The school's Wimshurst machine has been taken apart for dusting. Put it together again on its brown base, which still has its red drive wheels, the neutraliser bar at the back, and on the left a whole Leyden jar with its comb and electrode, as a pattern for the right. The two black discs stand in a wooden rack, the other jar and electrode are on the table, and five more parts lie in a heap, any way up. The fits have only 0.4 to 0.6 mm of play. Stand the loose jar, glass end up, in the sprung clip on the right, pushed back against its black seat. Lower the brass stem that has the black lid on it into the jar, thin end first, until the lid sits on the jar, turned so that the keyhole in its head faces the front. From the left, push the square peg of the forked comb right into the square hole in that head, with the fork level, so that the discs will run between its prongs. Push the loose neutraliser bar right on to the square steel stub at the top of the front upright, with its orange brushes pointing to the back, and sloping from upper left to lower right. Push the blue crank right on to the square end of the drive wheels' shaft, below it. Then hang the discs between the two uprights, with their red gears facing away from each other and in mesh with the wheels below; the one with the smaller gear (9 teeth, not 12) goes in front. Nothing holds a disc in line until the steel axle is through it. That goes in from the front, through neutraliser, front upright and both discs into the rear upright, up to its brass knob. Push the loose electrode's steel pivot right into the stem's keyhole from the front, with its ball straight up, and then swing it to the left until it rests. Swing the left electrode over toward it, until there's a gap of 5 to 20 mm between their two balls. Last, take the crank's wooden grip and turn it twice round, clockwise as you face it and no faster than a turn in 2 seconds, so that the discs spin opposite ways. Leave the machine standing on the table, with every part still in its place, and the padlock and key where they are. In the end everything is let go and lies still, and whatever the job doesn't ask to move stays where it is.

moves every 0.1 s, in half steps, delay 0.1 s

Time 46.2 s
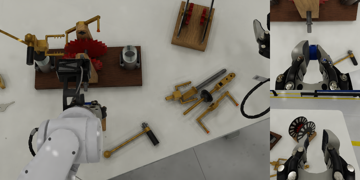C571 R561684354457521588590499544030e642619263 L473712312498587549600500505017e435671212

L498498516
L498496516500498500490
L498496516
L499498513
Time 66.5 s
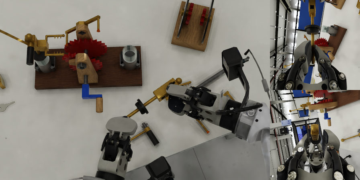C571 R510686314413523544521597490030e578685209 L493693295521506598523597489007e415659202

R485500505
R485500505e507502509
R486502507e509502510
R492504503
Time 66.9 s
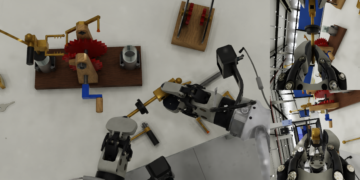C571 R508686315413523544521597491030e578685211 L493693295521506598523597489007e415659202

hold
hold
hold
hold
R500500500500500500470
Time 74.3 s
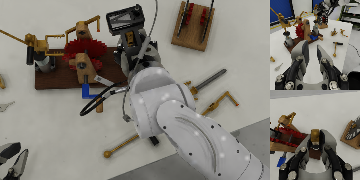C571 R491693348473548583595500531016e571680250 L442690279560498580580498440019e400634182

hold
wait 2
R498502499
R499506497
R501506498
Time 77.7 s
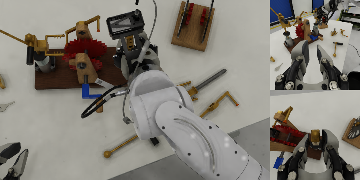C571 R491697348473549583595500531026e571681248 L443690280561500580580499439021e400634182

R508482466 L544494520496508509508
R512486462501498503500 L544494520496510509500
R520480448504496502500 L556504528489514515500
R520478441504496502500 L565496531492516514500
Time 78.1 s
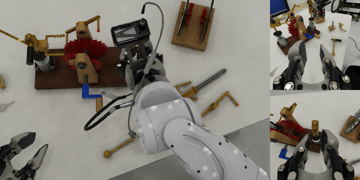C571 R493692340472548583595501532026e575683244 L452692284565511575575501434032e400634185

R525488439508490506500e546516441 L562496532492514514500
R530494434511486509500e567514428 L564502533491514516500
R537506431510486508500 L567498532492514514500
R535502432514484508500 L567500532492514514500
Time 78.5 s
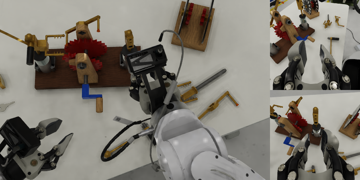C571 R498688328464540584592503539026e586685234 L464693291570525567568504427032e401636191

R536504430514484508500 L567504532491516516500
R534506430512484507500 L566506534492516514500
R535504432512484507500 L563512535492514514500e522532550
R537504431512484507500 L562520532489514515500e527534555
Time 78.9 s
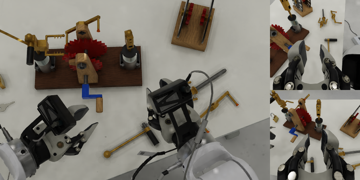C571 R504687314451527583587504550026e604683222 L476695297573538557559506420032e404640201

R537504431513484505500 L563520531490514513500
R537504433513484505500 L563524531492514514500
R535504432512482507500 L563528531492514514500
R535506432510484506500 L561530530490514513500
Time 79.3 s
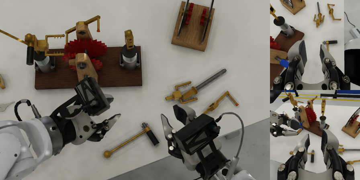C571 R510685301440515579580503560026e620674212 L488700303573550546550506414032e410645213

R537506433510484506500e562440465 L560530532490512513500
R536504430512482507500 L561530530491512516500
R537504433513484505500 L562530528491514516500
R529506445509488504500 L559528529490514513500
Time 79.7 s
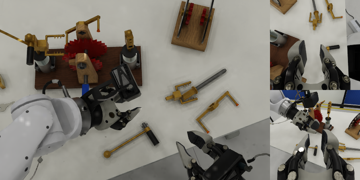C571 R517684287430502572572501570026e633662207 L499706309570562535542504409032e419648226

R521508459506490502500 L554526527492512510500
R515506469504492502500 L545522521494508508500e552510541
R513506475504494502500 L536520517496506509500
R509504484 L526512511498504506500
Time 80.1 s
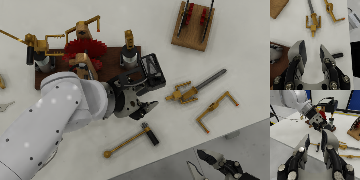C571 R521684279426496567567499574026e638655206 L508711315568569527535502406032e429649236

R505504493 L518512508
L513514505
L514514504
L513514501499502502500
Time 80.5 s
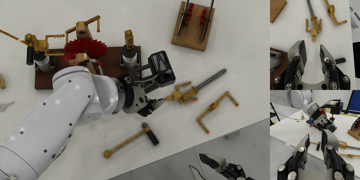C571 R522684278425496566566499575026e639654206 L512713317567570526534502406032e434650239

L511516500
L512514503
L512514503
L509512499
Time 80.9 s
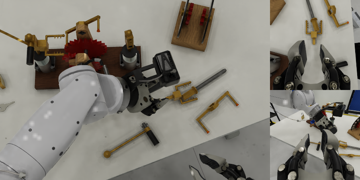C571 R522684278425496566566499575026e639654206 L514716318567570525533502406032e437650241

L503508497
L502504496
L501504498
L501504498
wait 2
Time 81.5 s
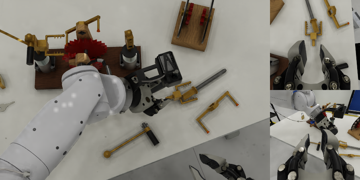C571 R522684278425496566566499575026e639654206 L515717317567570525533502406032e438651241

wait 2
L512514503496502498500
L523526507
L522520505
L521514502498500499500
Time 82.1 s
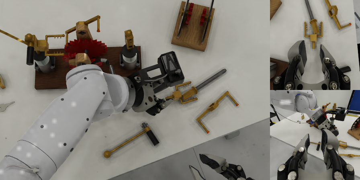C571 R522684278425496566566499575026e639654206 L517720318567570523532500405032e442652243

L517516507
L517516505
L514512502
L512510503
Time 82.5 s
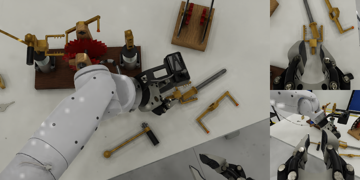C571 R522684278425496566566499575026e639654206 L521723319567570523533500405032e446653244

L510510502
L512510503
L512510503e517494511
L508506501e513492510
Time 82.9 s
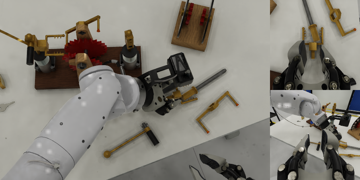C571 R522684278425496566566499575026e639654206 L523725320567570523533499405032e449653245

L500498504
L500496504
L500496504
L501496503
L499496502
L499498502498500499468
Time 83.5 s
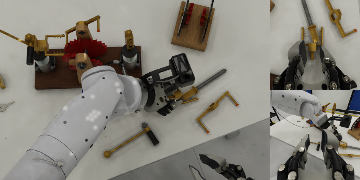C571 R522684278425496566566499575026e639654206 L523726320567571523533499405032e450652246

L499500502498500499468
L499500502500500500481
L500500500500500500484
L500500500500500500484
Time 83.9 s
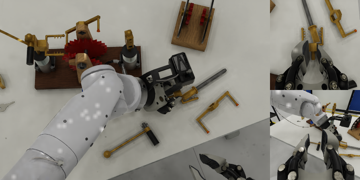C571 R522684278425496566566499575026e640654207 L523725320567570522533499405017e450652246

L500500500500500500484
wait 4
R500500515505492493538 L500478500
R500500530510484487538 L500456500
R501498544514480482526 L490434498509508495490
R502500548515478480508 L479430493518514492490
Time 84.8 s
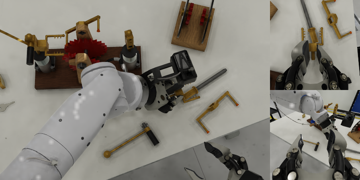C571 R522685280421498562562494578056e641653210 L524722320567571522532498405017e448651246

R502500536512484486500 L476454496515508495490
R504500538513484484500 L473458493516512494490
R502504546513478479500 L469450485523520492490
R505500561518476477500 L460446486527520492490
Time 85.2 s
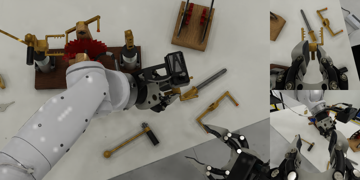C571 R522686288412504548546479586064e644650222 L519709317574563523521510403017e437648243

R505498561519476475500 L461446484526520489490
R505498561519476475500 L461446484526520489490
R506498559518476477500 L460448486525520491490
R505498541512486488500 L473470491515512495490e474472496
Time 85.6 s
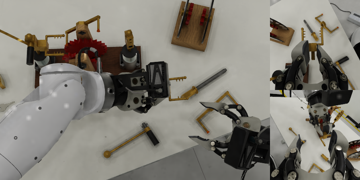C571 R523687298406515532524463589064e645648234 L512699314582552522507529404017e428644239

R501500535509488489500 L479476493512510496490e479472498
R496504531508484486500 L481468488515514495490
R499498539512488488500 L477468493515512495490
R500498526508494492500 L484480496510506498490
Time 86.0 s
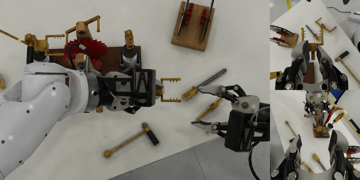C571 R524688304405522523511455589064e643648240 L507693312586547519500538408017e423639238

R491502516504496495500 L488488497507504499490
R483506510 L493488495507504499490
R483506510 L493490497505504498490
R485506509501498498500 L493490497503504497490e495484502
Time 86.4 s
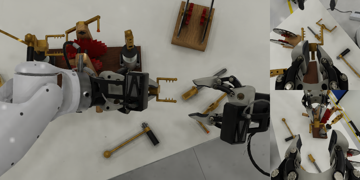C571 R522688308405524521507452587064e641651243 L505690311588544519497543410017e421638237

R488506508 L491492501504502500490e496484505
R487504510501498498500 L491492501504502500490
R486506507 L494490498505504498490
R491502505 L496496498
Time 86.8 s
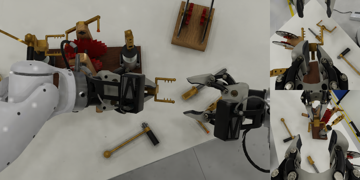C571 R520689309405525520505451587064e639654244 L504689310589542518496546411017e421636237

R496502500 L496498500
L497500501
hold
hold
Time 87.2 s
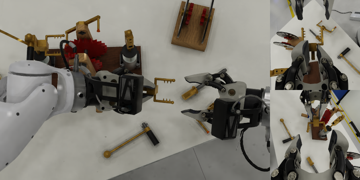C571 R519689309405525520505451587064e637655245 L504688310589542517495547412017e420635237

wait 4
R486504507500496500500
R474508511500494500500
R471504512501494503500
R476502510
R482502508
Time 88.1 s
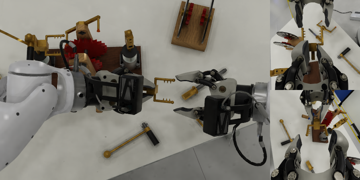C571 R514691311405525516502451587064e634659247 L504688310589542517495547412017e420635237

R485502505
R486504503
R486504503
R486504503
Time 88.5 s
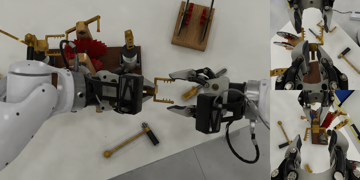C571 R511691312405525516502451587064e631661248 L504688310589542517495547412017e420635237

R488502502
R493500501
hold
hold
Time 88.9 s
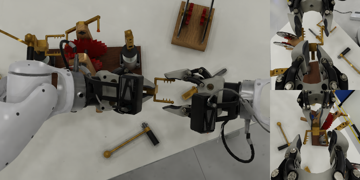C571 R509692312404525516502451587064e629662249 L504688310589542517495547412017e420635237

hold
R500500500500498500460
R500500500500498500460
R500500500500500500460
